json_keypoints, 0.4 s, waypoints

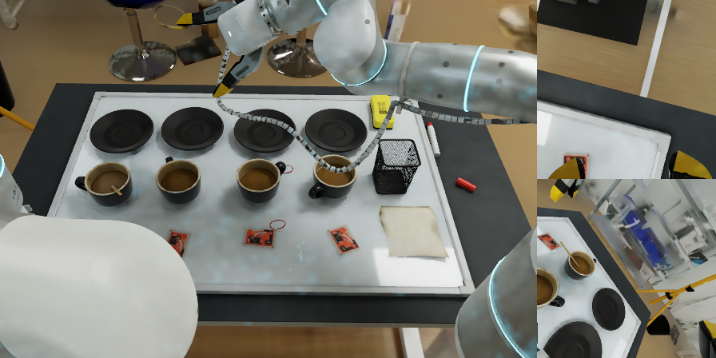R 832 159 286, 2 84 -54, 58 43 69, 134. L 485 427 110, 0 0 -100, -16 99 0, 67. Camera 68 42 831, 64 -3 -77, -3 -100 1
{"right": {"points": [829.5, 58.6, 351.2, 787.2, 126.0, 232.9, 877.0, 192.4, 338.7]}, "left": {"points": [485.6, 426.6, 229.8, 478.2, 470.2, 110.0, 492.2, 384.1, 109.6]}}

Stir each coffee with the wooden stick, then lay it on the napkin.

{"right": {"points": [738.9, 221.1, 316.0, 716.7, 217.8, 175.2, 715.5, 348.4, 256.3]}, "left": {"points": [485.1, 426.1, 229.9, 478.2, 469.7, 110.0, 492.7, 383.1, 109.8]}}
